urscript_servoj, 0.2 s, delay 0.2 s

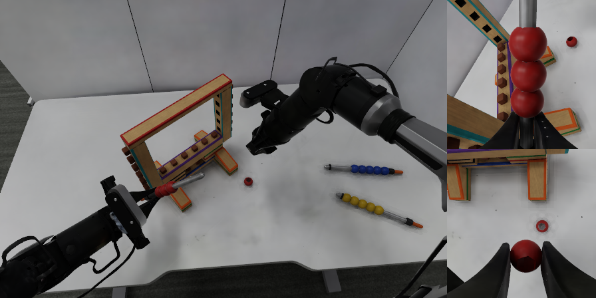R joints 28 98 -82 16 60 -16, 328 -77 199, 16 37 -91, 62 -76 -20, 23. L joints -18 62 -14 50 -21 0, 241 148 166, 67 -56 -48, -73 -41 -54, 10. Camera -3 8 704, 54 -2 -84, -5 -100 -1
servoj([0.4866, 1.7186, -1.4232, 0.2730, 1.0545, -0.2755]) # right
rq_move(197) # right
servoj([-0.3114, 1.0846, -0.2390, 0.8671, -0.3609, 0.0013]) # left
rq_move(230) # left

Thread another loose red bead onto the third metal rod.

servoj([0.6463, 1.4838, -1.3580, 0.4892, 1.0342, -0.2591]) # right
rq_move(255) # right
rq_move(255) # left
